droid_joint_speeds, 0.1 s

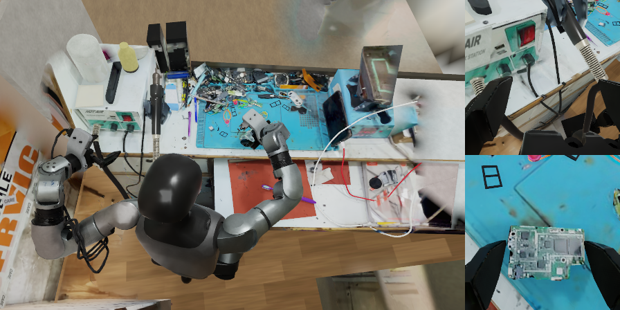R joints -76 -48 43 16 29 56 57, 356 -100 58, 21 49 -84, 86 -50 -8, 71. L joints 60 58 108 -32 -83 63 -46, 156 287 206, 76 -28 -59, -33 -94 1, 82. Camera -58 -142 1021, 32 8 -94, 26 -97 0

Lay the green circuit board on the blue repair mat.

[0.02, -0.01, -0.04, -0.04, 0.04, 0.04, -0.05, 0.00, 0.00, 0.00, 0.00, 0.00, 0.00, 0.00, 0.00, 0.00]
